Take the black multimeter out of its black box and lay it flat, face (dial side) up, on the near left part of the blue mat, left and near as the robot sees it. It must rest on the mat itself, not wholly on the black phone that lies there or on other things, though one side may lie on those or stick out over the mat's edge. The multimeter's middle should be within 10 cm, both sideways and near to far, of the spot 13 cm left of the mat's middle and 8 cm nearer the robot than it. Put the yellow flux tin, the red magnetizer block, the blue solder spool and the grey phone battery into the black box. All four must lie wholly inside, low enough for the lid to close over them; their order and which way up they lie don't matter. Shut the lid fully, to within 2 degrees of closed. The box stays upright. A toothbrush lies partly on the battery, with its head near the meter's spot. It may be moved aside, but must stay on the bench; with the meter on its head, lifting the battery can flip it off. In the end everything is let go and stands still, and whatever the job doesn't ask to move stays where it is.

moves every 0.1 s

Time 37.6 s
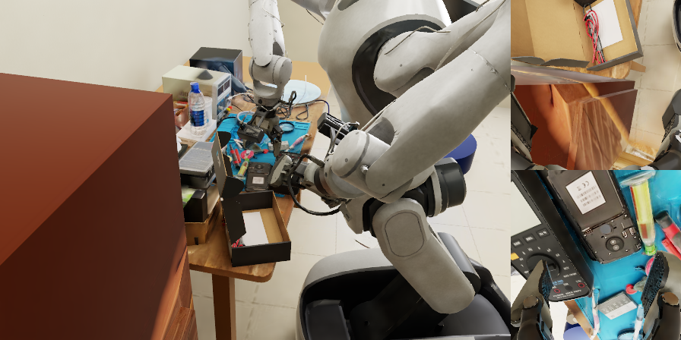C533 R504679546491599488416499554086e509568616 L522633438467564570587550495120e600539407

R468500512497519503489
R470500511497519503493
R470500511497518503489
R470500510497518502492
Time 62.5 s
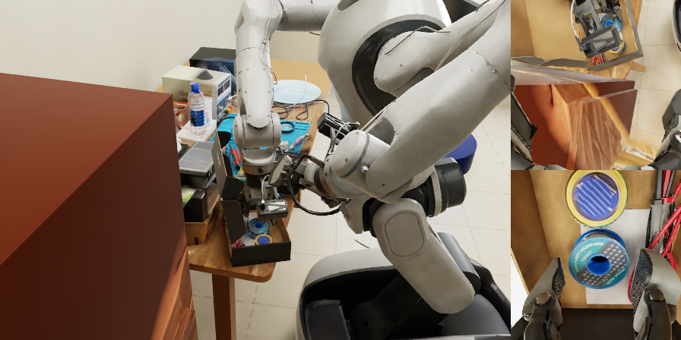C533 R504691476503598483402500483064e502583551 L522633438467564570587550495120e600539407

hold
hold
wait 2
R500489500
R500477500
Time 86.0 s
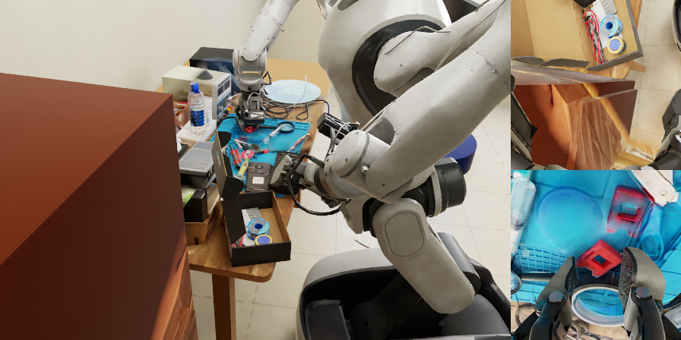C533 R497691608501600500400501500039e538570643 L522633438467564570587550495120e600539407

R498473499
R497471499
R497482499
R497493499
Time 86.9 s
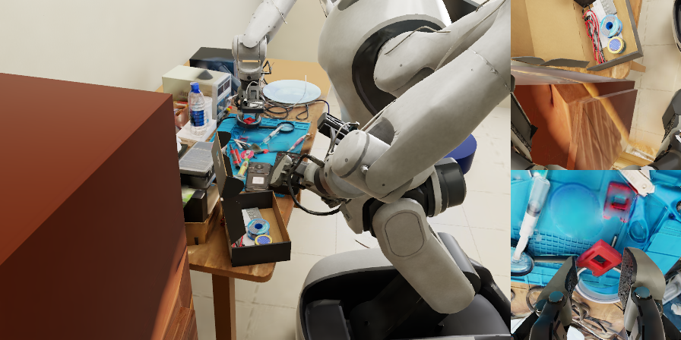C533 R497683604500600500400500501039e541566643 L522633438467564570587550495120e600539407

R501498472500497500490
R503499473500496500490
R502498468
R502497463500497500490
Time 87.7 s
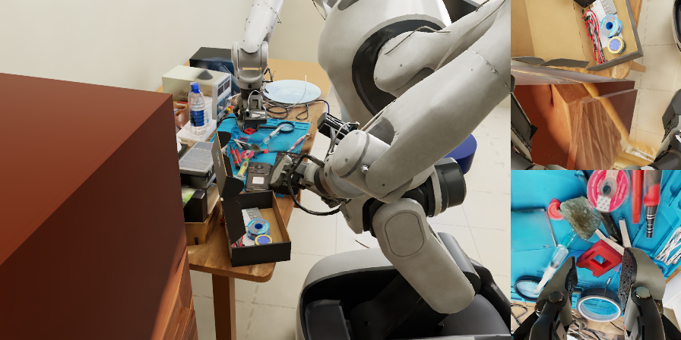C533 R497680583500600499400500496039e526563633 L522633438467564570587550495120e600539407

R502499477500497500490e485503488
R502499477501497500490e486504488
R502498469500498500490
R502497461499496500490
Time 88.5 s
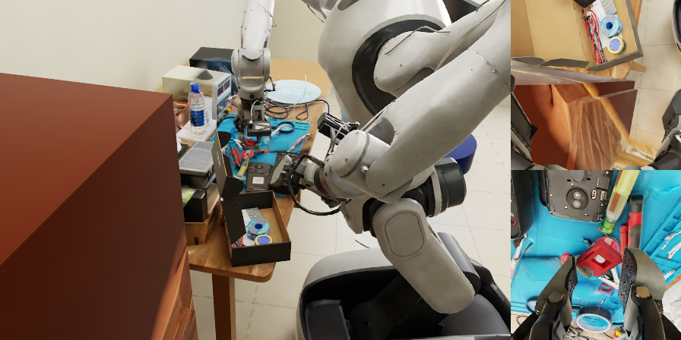C533 R498678558500600499400500490039e512563618 L522633438467564570587550495120e600539407

R501499476
R501500476
R502500469500498500490
R503499461500497500490
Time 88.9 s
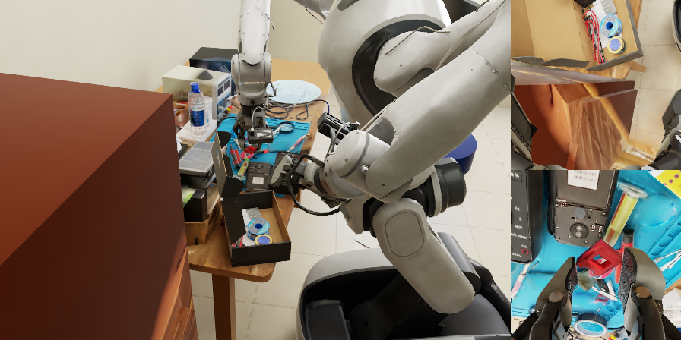C533 R499678547500600500401500488039e506564609 L522633438467564570587550495120e600539407

R502500476
R502501476500498500490e491508483
R502501469
R503501460499498500490
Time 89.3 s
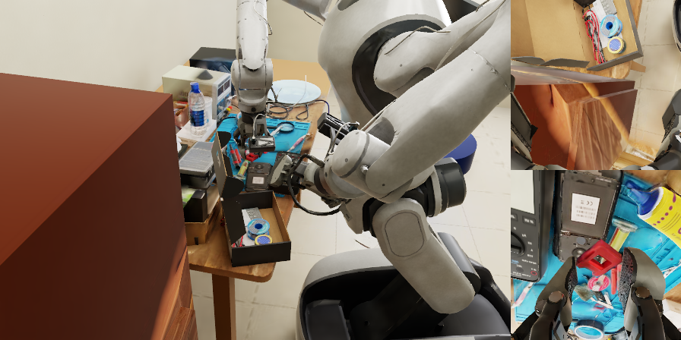C533 R499678536500600500401500487039e502567600 L522633438467564570587550495120e600539407

R502501475
R503501475500498500490
R503501468
R503500460499497500490
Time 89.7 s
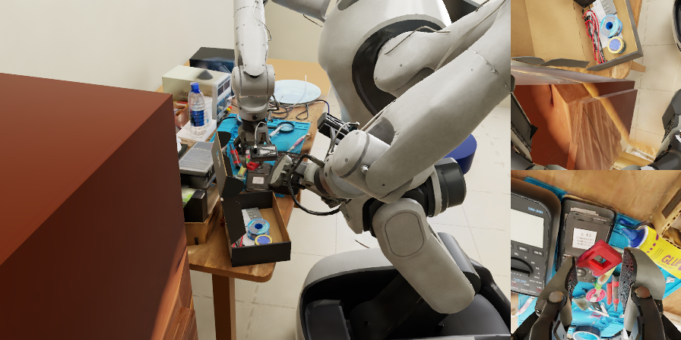C533 R500678525500600500401500485039e499569590 L522633438467564570587550495120e600539407

R503501475
R503501476
R503501469
R503500460
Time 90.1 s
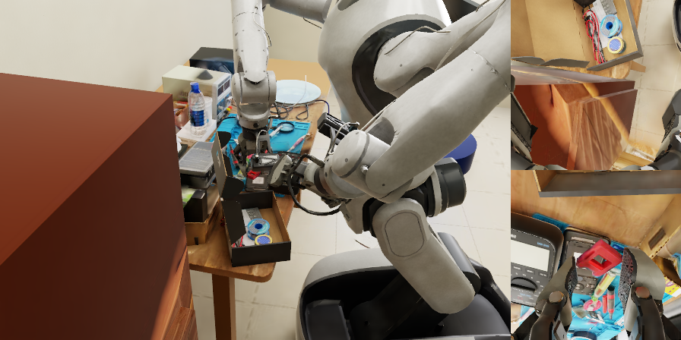C533 R500678514500600500401500483039e498571580 L522633438467564570587550495120e600539407

R503501474
R503501475e502499474
R502501468e504499467
R501500461
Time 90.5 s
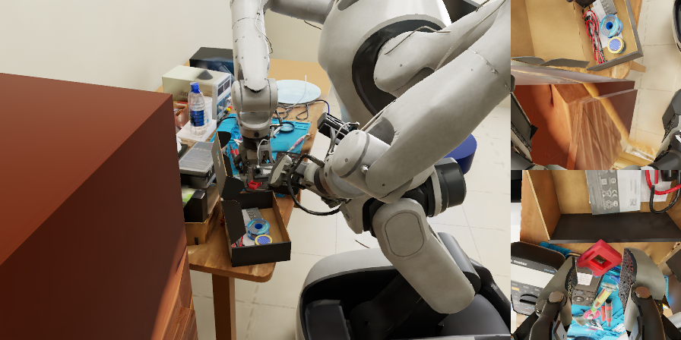C533 R501678502500600500401500484039e499572569 L522633438467564570587550495120e600539407

R501500475
R503511479
R502521477
R504518482e505509476
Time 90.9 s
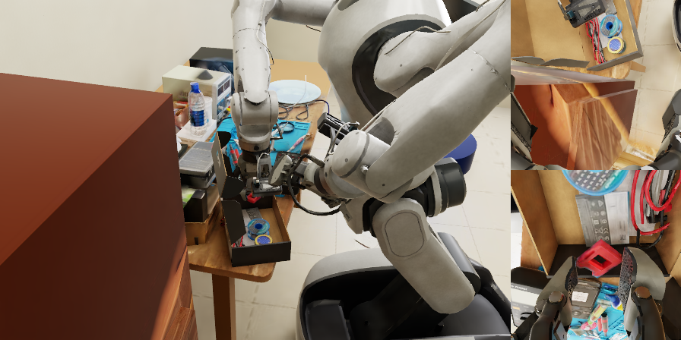C533 R501682493500600499401500484039e500576561 L522633438467564570587550495120e600539407

R504523492e504509483
R500530499
R501527501
R503518500
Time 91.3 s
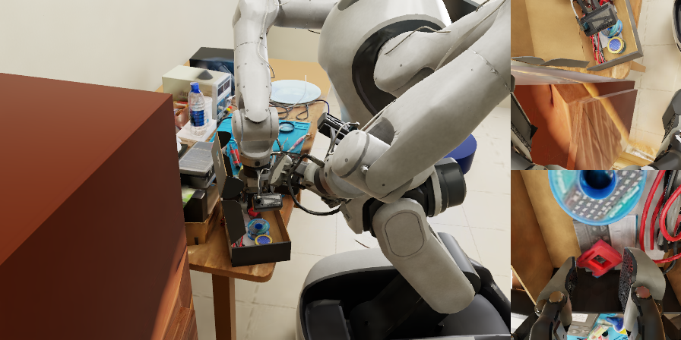C533 R501691492500600499401500483039e501580556 L522633438467564570587550495120e600539407

R502509498
R501506499e503499493
R501504499500499500514e502497494
R499501500500499500512
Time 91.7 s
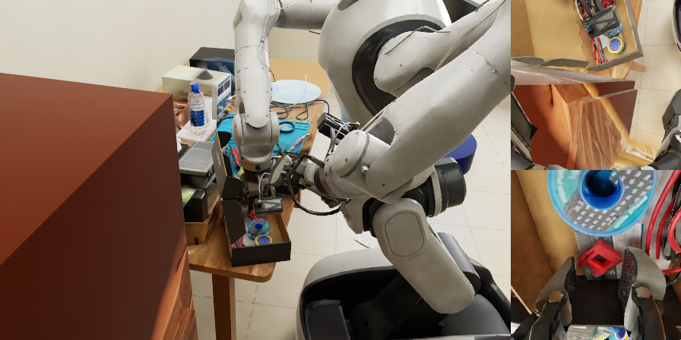C533 R502694492501600500402501483044e501581554 L522633438467564570587550495120e600539407

R499500499500499500509
hold
hold
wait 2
R500486500
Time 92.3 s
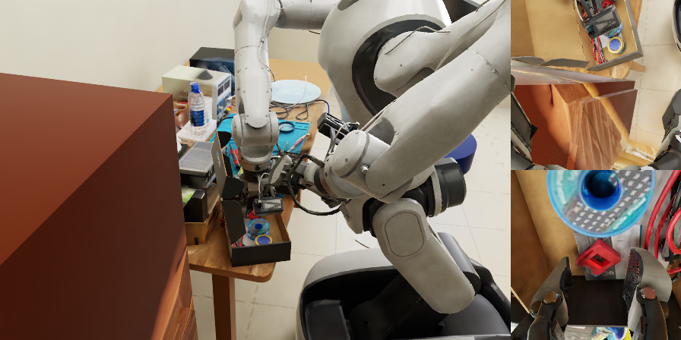C533 R502693492501600500402501482049e501580555 L522633438467564570587550495120e600539407

R500473500
R499461498
R499457498
R499472498
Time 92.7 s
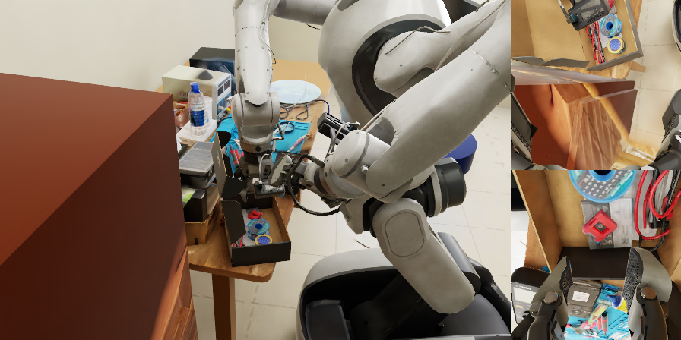C533 R502679492500600500402500482049e501572557 L522633438467564570587550495120e600539407

R499490498
hold
hold
hold
R500483497494501499489
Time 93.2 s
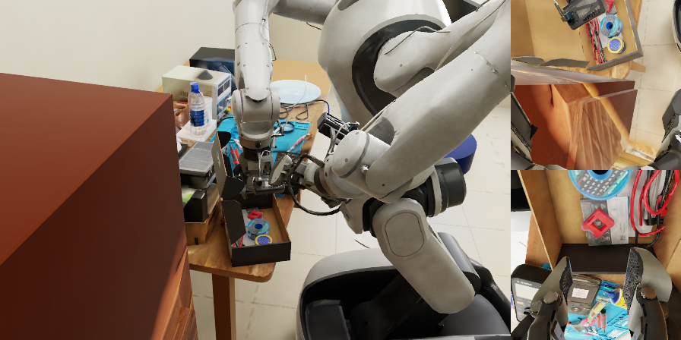C533 R501678492500600500402500482049e502571558 L522633438467564570587550495120e600539407

R500466493488501498489
R497452491483501497478
R497447490481500497483
R495444490481501497478
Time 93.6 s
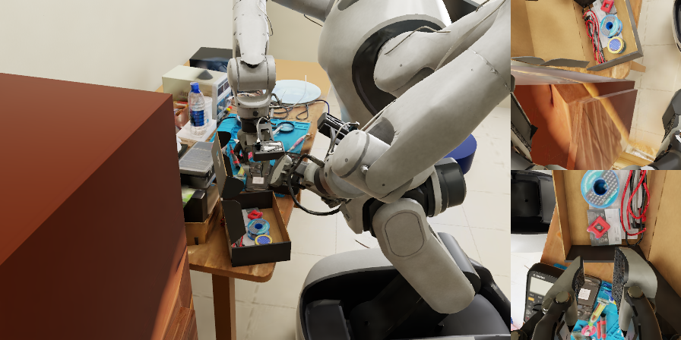C533 R502662488505598479402501482026e500563572 L522633438467564570587550495120e600539407

R495443490481501497485
R490444490482501497488
R486444490483500498495
R476448487485501498491
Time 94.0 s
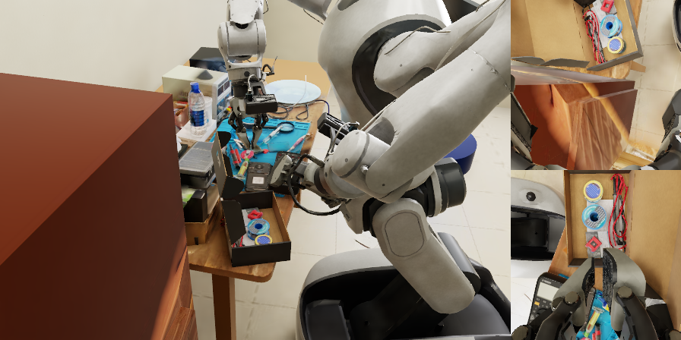C533 R498637483510588453402501481004e502559587 L522633438467564570587550495120e600539407

R470452486486501498494
R465470485491502499500e504491497
R464487486496502500500e502491484
R463497487
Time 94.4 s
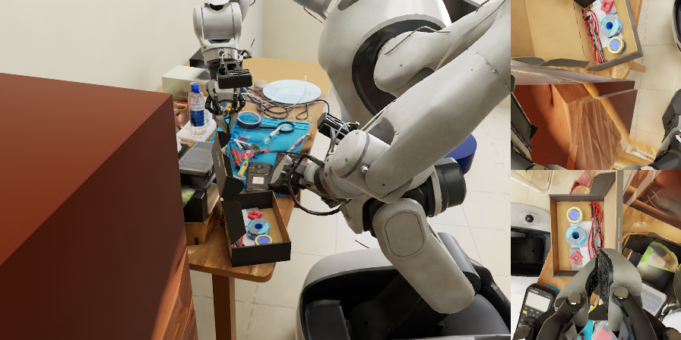C533 R485626477510582443402500482000e503557587 L522633438467564570587550495120e600539407

R478498492
R479502491
R473504489
R466505486e497508472
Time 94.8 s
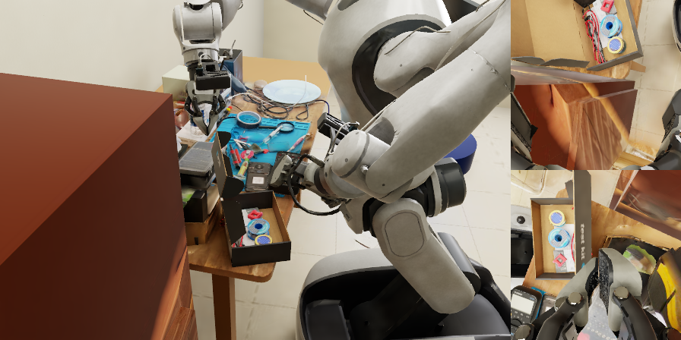C533 R474626474510582443402500482000e502559580 L522633438467564570587550495120e600539407

R480504491e499502481
R487516493
R487528492
R487530494
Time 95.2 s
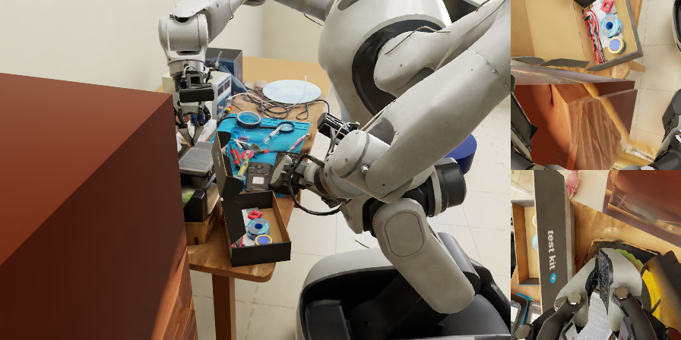C533 R467632471509582443402499482000e500563573 L522633438467564570587550495120e600539407

R495532496
R500535497
R503533499
R503533499
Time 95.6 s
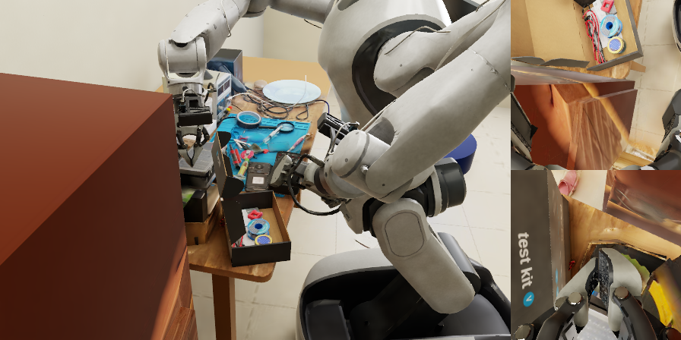C533 R466644469510582443402499482000e499570571 L522633438467564570587550495120e600539407

R502536498
R503526499
R518510502
R529500504
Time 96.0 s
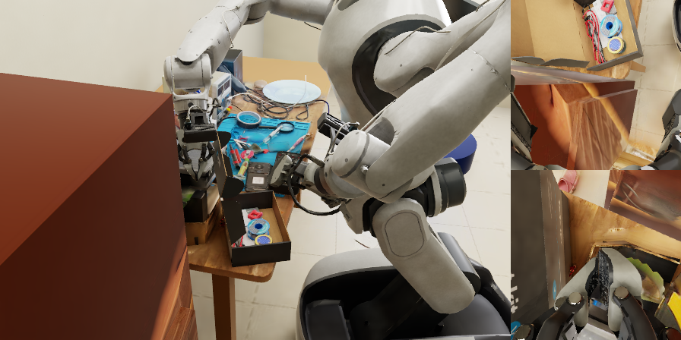C533 R471652470509582444401500483000e498572571 L522633438467564570587550495120e600539407

R525499505e502484509
R524498505e503484508
R529500507
R531501506
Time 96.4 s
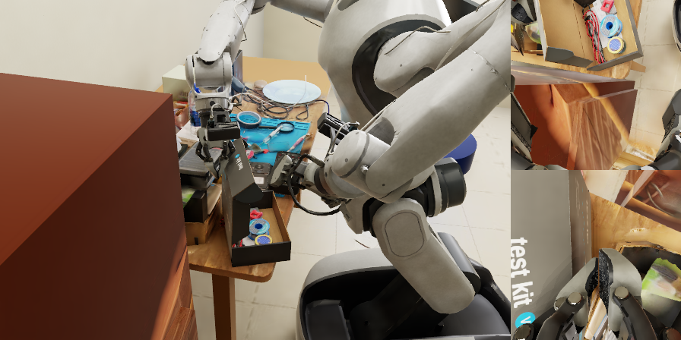C533 R482652472510582444402500483000e499567575 L522633438467564570587550495120e600539407

R530504506
R532507507
R536509507
R533514507
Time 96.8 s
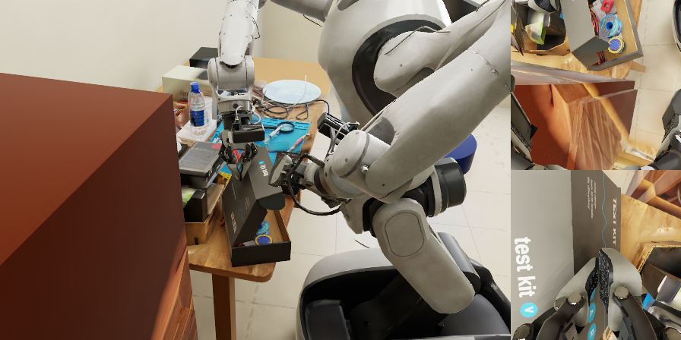C533 R495655474509582443401500483000e499566578 L522633438467564570587550495120e600539407

R531519507
R531522507
R522516505
R519519504
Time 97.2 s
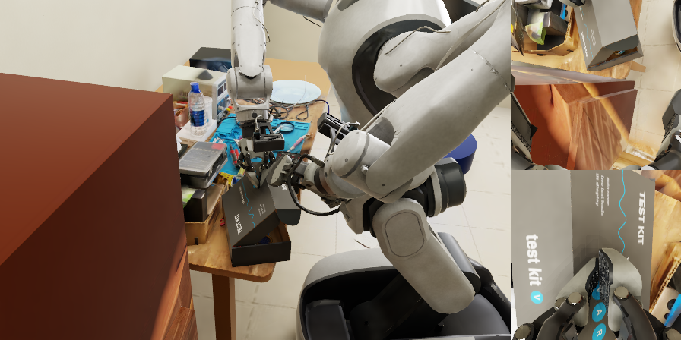C533 R504662476509582443401499483000e499568578 L522633438467564570587550495120e600539407

R519526503
R526533505
R517520503
R513521502
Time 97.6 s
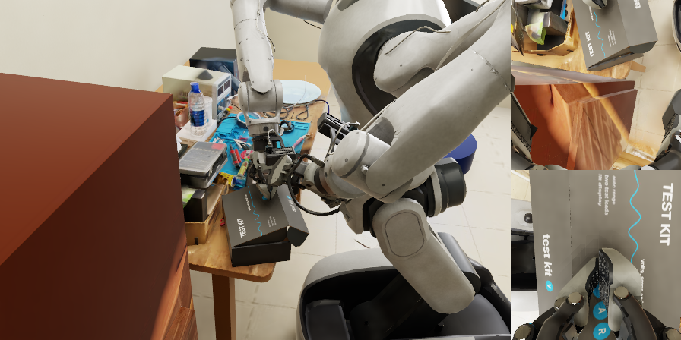C533 R511671477509582443402499483000e498572576 L522633438467564570587550495120e600539407

R510528501
R510527503e500507485
R507518502e501500486
R501510501
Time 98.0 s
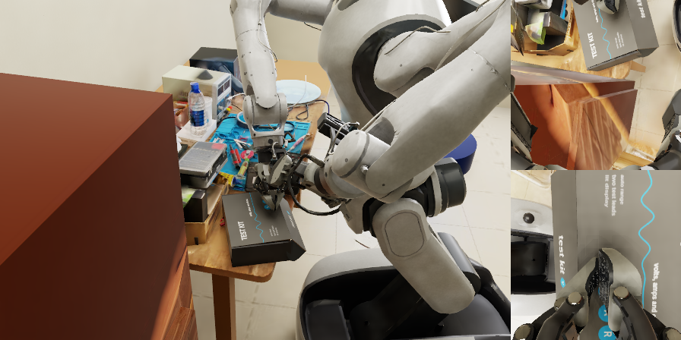C533 R514680477510582443402500482000e498575572 L522633438467564570587550495120e600539407

R499506500
R500504499
R501504500e502493491
R501503500e503491490
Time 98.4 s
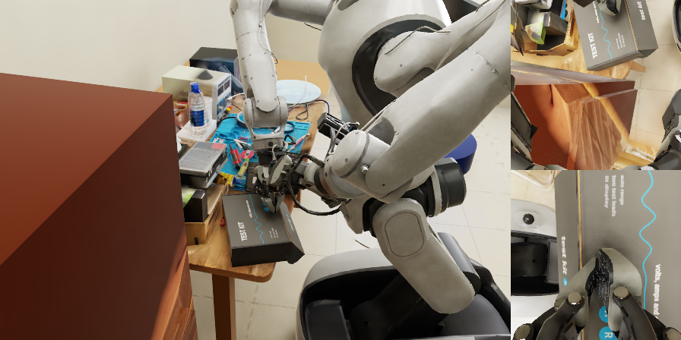C533 R514681477510582443401500483000e498574570 L522633438467564570587550495120e600539407

hold
R498482502500499500514
R496464504499500500506
R490458505499500501529
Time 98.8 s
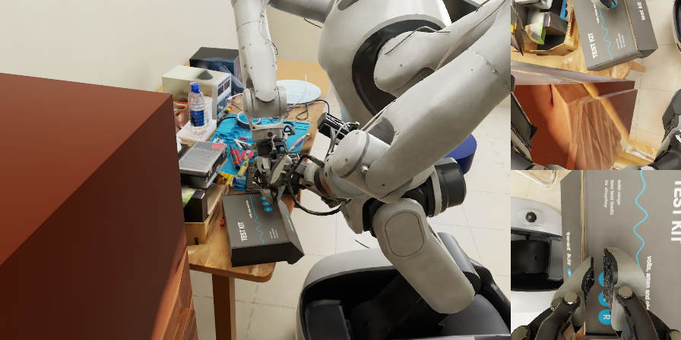C533 R513675478511582444402501482008e499569571 L522633438467564570587550495120e600539407

R488462508499500501525
R485467509499501501540
R486471509499501500535
R486472509500500500540
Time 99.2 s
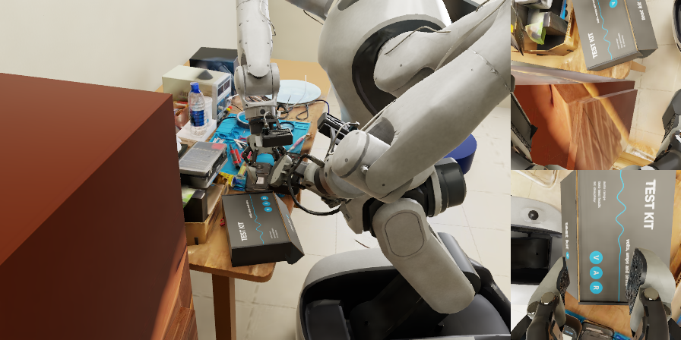C533 R509661483511582444402501482062e502559580 L522633438467564570587550495120e600539407

R486472509500500501540
R487473507499501501540
R489476507499501501537
R493486504499500501523
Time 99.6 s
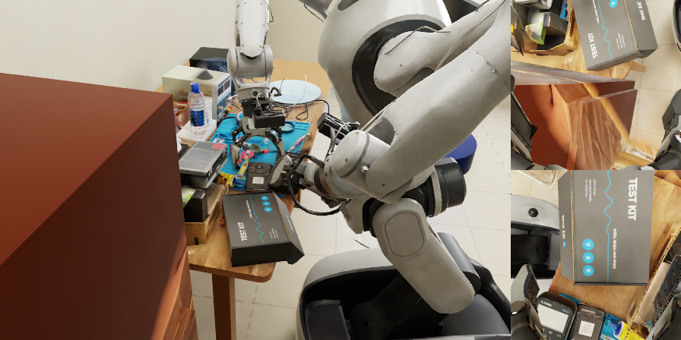C533 R505652486510582444402500482111e504554585 L522633438467564570587550495120e600539407

R497495500499500500510
hold
hold
hold
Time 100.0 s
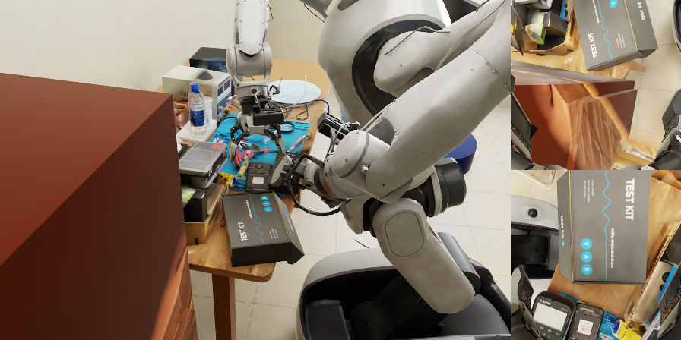C533 R504651486510582443402500482120e505553586 L522633438467564570587550495120e600539407

hold
hold
hold
hold
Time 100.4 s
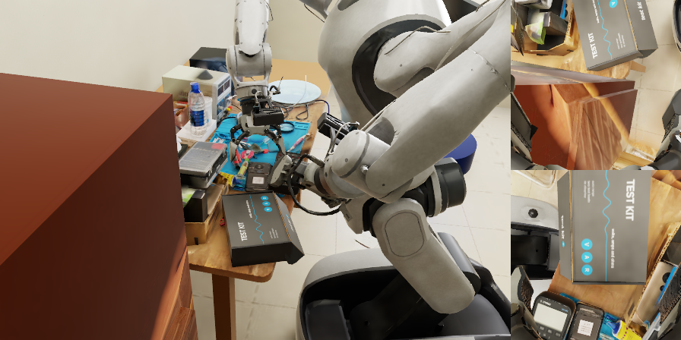C533 R504651486510581443402500482120e505553586 L522633438467564570587550495120e600539407

hold
hold
hold
hold
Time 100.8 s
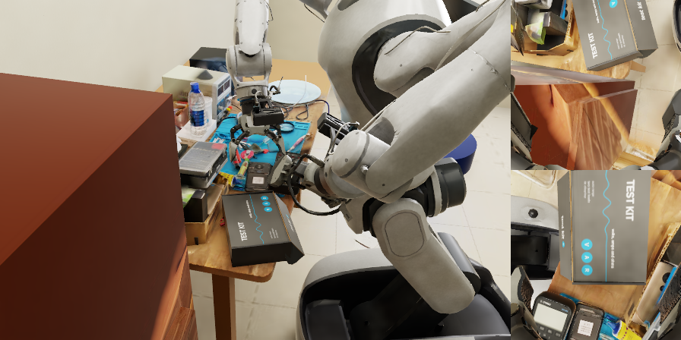C533 R504651486510581443402500482120e505553586 L522633438467564570587550495120e600539407

hold
hold
hold
hold
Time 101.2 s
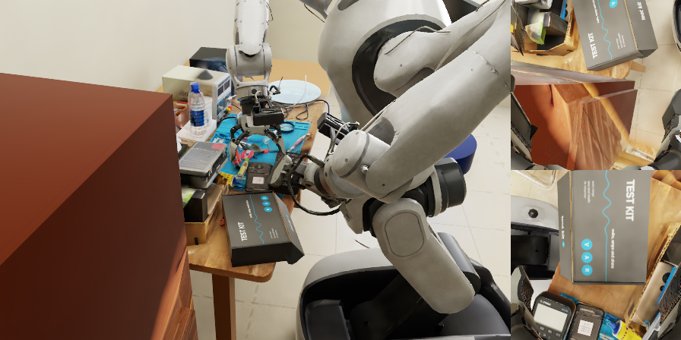C533 R504651486510581443402500482120e505553586 L522633438467564570587550495120e600539407

done
